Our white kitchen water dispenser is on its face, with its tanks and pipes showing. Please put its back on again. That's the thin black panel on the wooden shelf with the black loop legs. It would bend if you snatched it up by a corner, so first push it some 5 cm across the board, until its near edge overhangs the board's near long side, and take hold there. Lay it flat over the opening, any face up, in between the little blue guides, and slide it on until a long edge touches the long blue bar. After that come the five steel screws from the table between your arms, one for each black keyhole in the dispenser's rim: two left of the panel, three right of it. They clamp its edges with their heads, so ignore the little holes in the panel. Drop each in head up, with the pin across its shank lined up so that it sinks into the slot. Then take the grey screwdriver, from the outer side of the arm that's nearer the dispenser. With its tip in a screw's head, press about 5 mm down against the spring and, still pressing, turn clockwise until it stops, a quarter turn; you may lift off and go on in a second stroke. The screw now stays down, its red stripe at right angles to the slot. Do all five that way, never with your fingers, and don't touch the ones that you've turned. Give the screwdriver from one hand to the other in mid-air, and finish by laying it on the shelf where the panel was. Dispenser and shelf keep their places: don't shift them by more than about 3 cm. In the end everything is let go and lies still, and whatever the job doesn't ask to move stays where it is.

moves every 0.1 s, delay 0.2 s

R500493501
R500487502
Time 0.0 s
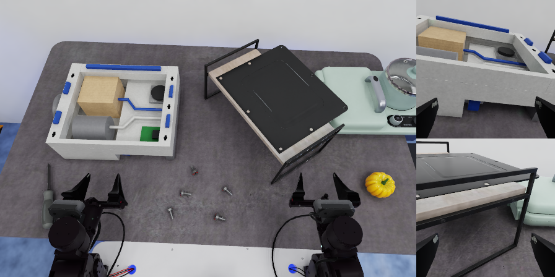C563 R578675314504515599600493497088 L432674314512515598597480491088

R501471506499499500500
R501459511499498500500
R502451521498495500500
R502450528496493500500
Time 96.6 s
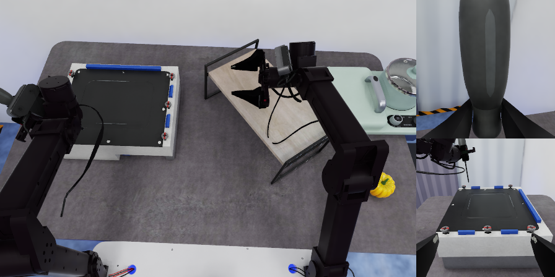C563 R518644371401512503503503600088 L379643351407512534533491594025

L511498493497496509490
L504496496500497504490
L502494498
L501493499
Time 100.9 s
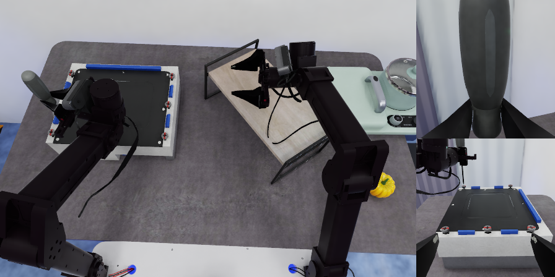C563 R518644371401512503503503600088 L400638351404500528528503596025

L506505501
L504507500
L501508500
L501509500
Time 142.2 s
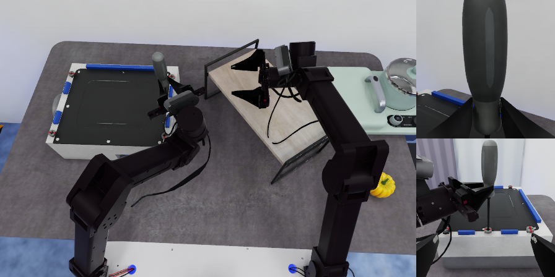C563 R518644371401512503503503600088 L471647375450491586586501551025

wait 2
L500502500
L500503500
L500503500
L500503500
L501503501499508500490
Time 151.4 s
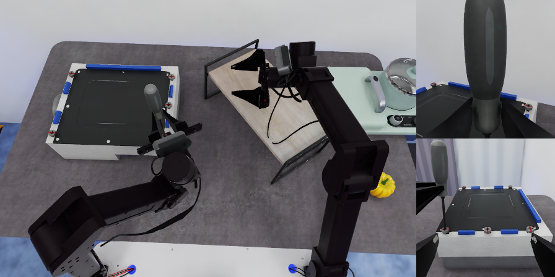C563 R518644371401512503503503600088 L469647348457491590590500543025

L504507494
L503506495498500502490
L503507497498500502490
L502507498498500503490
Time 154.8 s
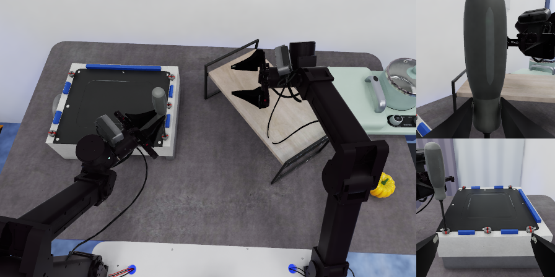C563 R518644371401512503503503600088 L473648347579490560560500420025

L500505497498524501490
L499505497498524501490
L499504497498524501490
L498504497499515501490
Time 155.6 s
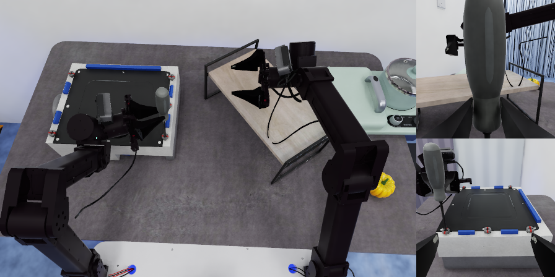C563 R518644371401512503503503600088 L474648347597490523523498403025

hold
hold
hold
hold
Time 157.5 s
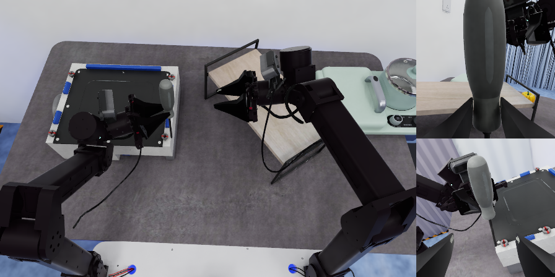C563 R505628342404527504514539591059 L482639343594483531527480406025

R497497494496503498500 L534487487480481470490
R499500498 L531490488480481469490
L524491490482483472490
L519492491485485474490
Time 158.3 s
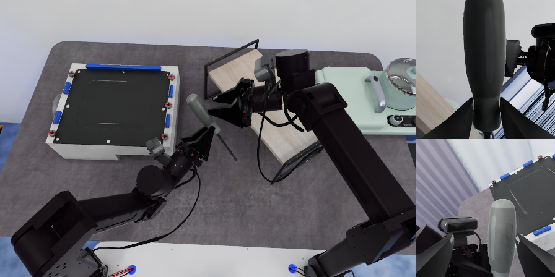C563 R504626338405530506519545587059 L505643334562467571530426440025

L496485500503498495490
L496485499503499495490
L497486499503499496490
L497486499503499496490
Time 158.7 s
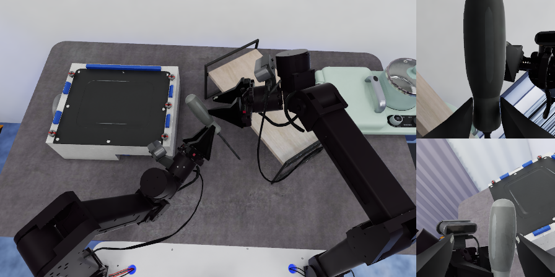C563 R504626338405530506519545587059 L505642334560467573529425441025

L497488499503499497490
L498492499
L499496499
hold
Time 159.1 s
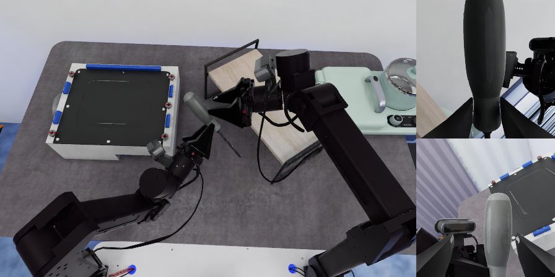C563 R504626338405530506519545587059 L505639334558463572527425439025

hold
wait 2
R497502502
R494504504500500501500
R486509507499501502500
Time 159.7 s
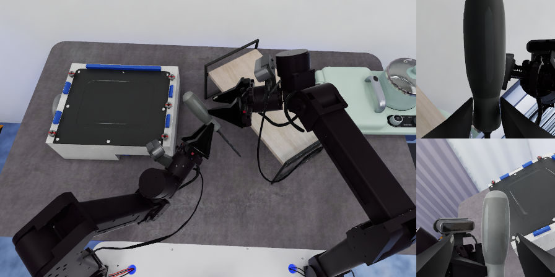C563 R503626338405530506519544587059 L504639334558463572527425439025

R481513511498502502500
R486509509
R488507507
R487506505500501501500
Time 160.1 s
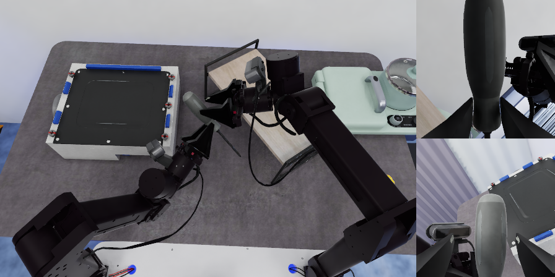C563 R498630340404528507519546587059 L504639334558462572527426439025

R485508505
R489506505
R491504504
R492503503
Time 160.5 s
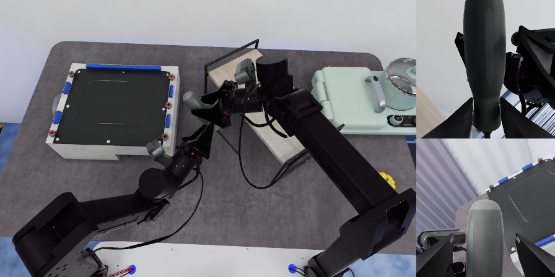C563 R493632341404527507520546586059 L504639334558462572527426439025

R492503503
R492503503
R492502503
R493501503500500501460
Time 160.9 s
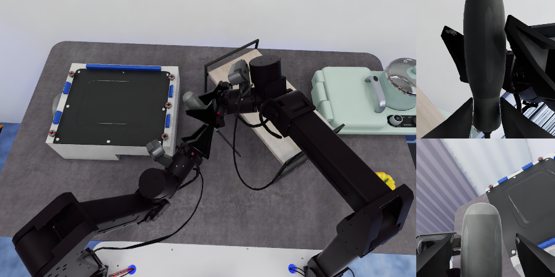C563 R490633341404528507520547586059 L504639334558462572527426439025

R495500503500500501460
R497500502500500501460
R499501503500501500470
R499501504500501500470
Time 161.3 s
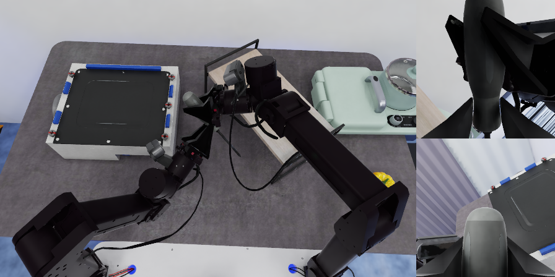C563 R489633341404527506518547586031 L504639334558463572528425439025

R500501504501501500471
R500501503
R500500503
R500500503
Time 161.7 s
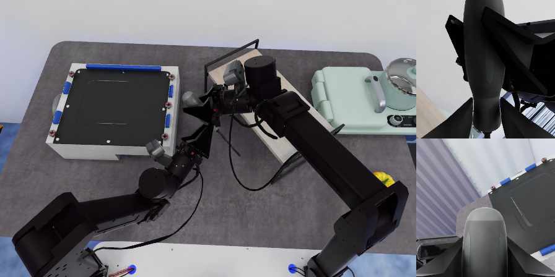C563 R488633341404526506518547586031 L504639334558463573528425440025

R500501502
R500501502
R500500502
R501500502
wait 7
L500500499500501500519
L500500499500501500519
L501500499500501500515
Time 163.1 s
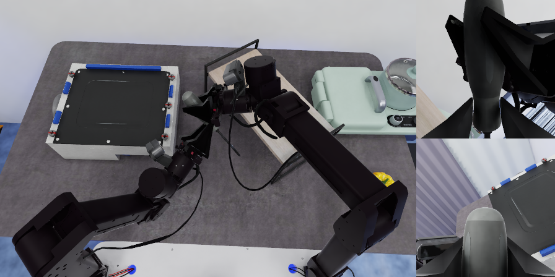C563 R488633342404526506518547586031 L504639334558463573528425440027

R499498496 L499502502
R499498496 L499502502
R499498496 L499502502
R499498497 L499502502
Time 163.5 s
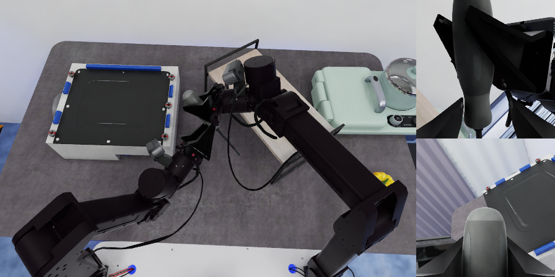C563 R489634343404528509521546586031 L505638333559462571527426438042

R499499497 L499502502
R499499497 L499502502
R499499498 L497503499
R500499498 L495505497
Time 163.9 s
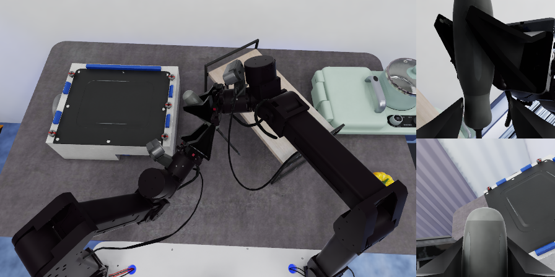C563 R489634343404527508520546586031 L505638333559462571526426438042

R506503504499502498490 L490508491
R513506509500505496490 L487509487
R526513521500510492490 L483511482
R536518529501514488490 L479512480
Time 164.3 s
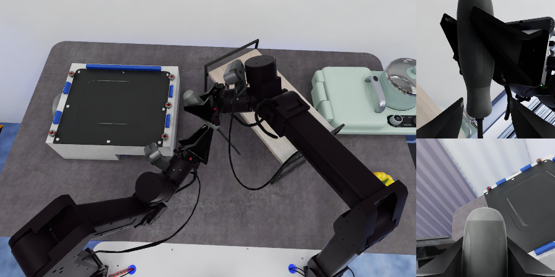C563 R490635344405528510522546586031 L502640330560463571526426439042

R546522536501517485490 L480511482
R550527539501518483490 L482509484
R552530541500518481490 L487506490
R552530541500517480490 L490504494
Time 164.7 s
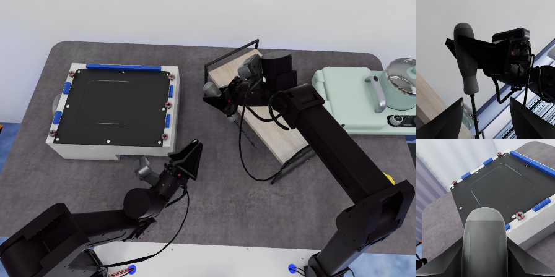C563 R506641357414543529546538580031 L496645322560462571525425439042

R552530539499515479490 L494503498
R552530538498514479490 L496503501
R552531537496514479490 L497502502
R552532537495513478490 L497502502
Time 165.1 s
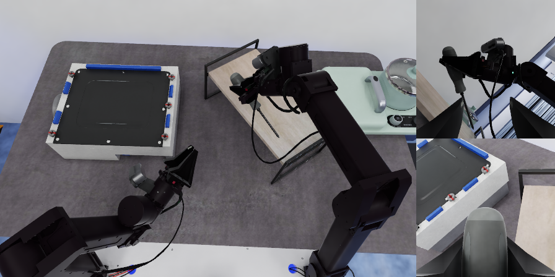C563 R525652373435561544569523569031 L494645320560461570525426438042

R547533532495511480490 L497502502
R542534527494509482490 L497503503
R530530518495506487490 L498503502
R521527511496504491490 L499502501
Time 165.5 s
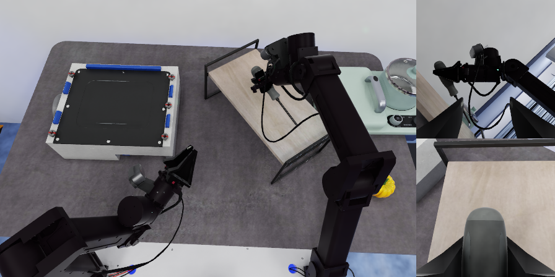C563 R543663388459576549582507557031 L494645320559462571526426438042

R510520504498502495490
R504514501499501498490
R501509500
R501504500
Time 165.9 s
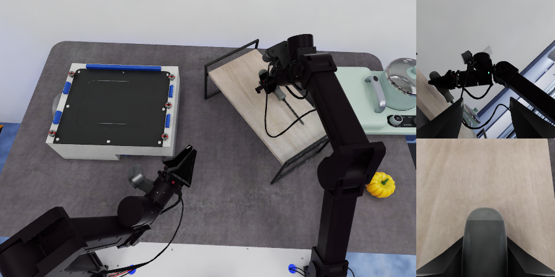C563 R548671390466581548583502555031 L493645320559462572527426439042

hold
hold
hold
hold
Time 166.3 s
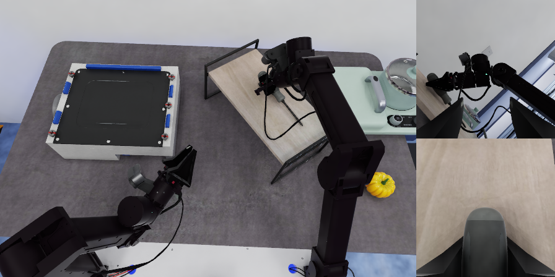C563 R548672391466581548583502555031 L493645320559462572527426439042

hold
R501500499499501499517
R500501499499501499517
R500500499500501500514
R499501499
hold
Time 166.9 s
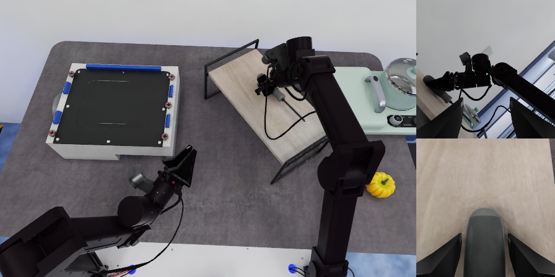C563 R548672390467581548584502554045 L493645320559462572527426439042

R499502500
R499502500
hold
hold
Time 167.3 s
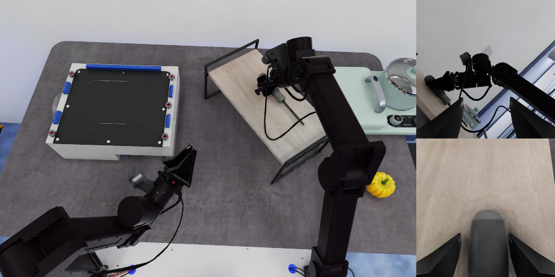C563 R548672390467581549584502554045 L493645320559462572527426439042

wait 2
R501499499
R501498499
R502490496501500501500
R504482494503500502500
R506471491505499503500
R508464490506499504500
R507464490506499504500
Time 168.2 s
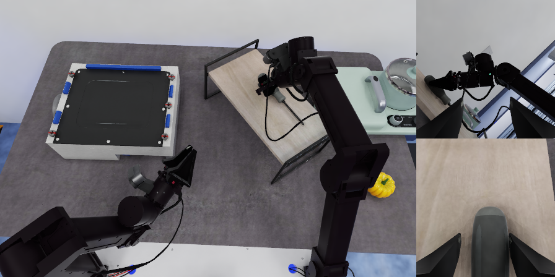C563 R549667388466579551584502554045 L493645320559462572527426439042

R506467489506499504500
R504477491504499504500
R503484494503499503500
R502492497
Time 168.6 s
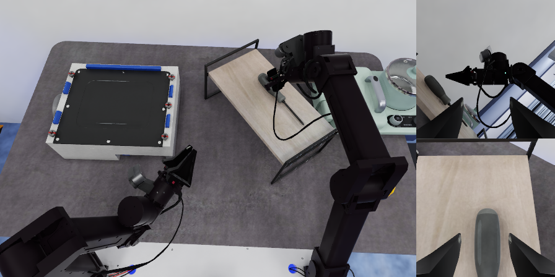C563 R551655385462573557584502554045 L493645320559462572527426439042

R501496498
R500497500
R500498500
R500498500
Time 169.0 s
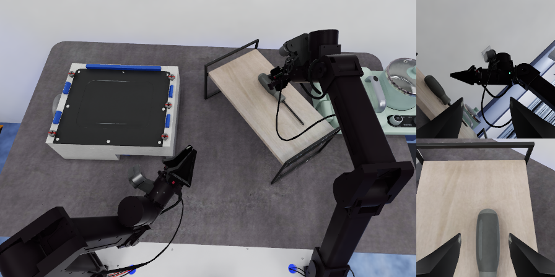C563 R552654385461572557584502554045 L493645320559462572527426439042

R500497500
R500498500
hold
hold
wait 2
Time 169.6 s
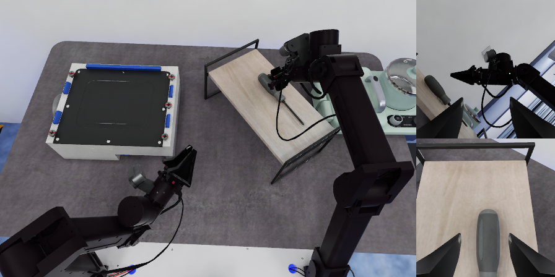C563 R552653385461572557584502554045 L493645320559462572527426439042

hold
hold
hold
hold
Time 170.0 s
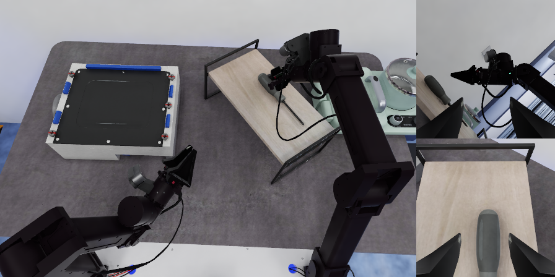C563 R552653385461572557584502555045 L493645320559462572527426439042

hold
hold
hold
hold
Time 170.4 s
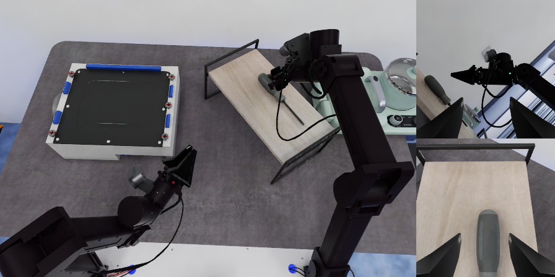C563 R552653385461572557584502555045 L493645320559462572527426439042

hold
hold
hold
hold
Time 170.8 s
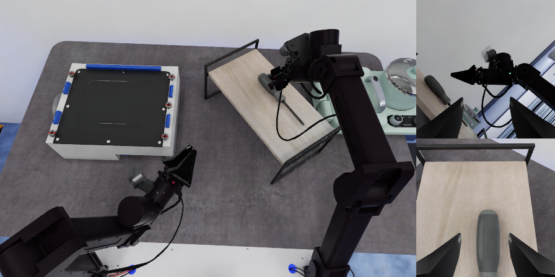C563 R552653385461572557584502555045 L493645320559462572527426439042

done
